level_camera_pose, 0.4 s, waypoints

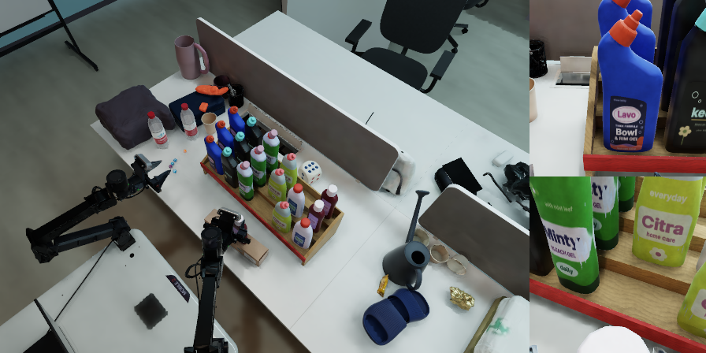R -96 1100 504, 34 40 85, 93 -1 -37, 57. L -380 1077 710, 69 17 70, 71 0 -70, 57. Camera 1364, 0 85 53, 100 -1 0
R476775376534540585593499463057 L405769428569517570571500430057

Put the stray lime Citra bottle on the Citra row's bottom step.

R476768369526535590591521465058 L405769428569516570571500430058
